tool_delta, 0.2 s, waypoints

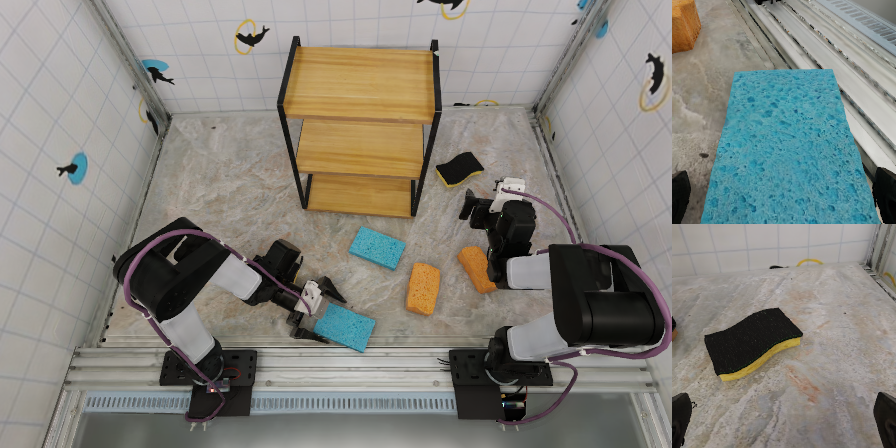R 334 746 492, 10 32 94, 99 4 -12, 96. L -39 834 224, 83 44 -36, -41 1 -91, 96. Camera 845, -3 87 49, 100 4 0

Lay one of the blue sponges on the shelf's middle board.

R500500500 L497501500500499499460
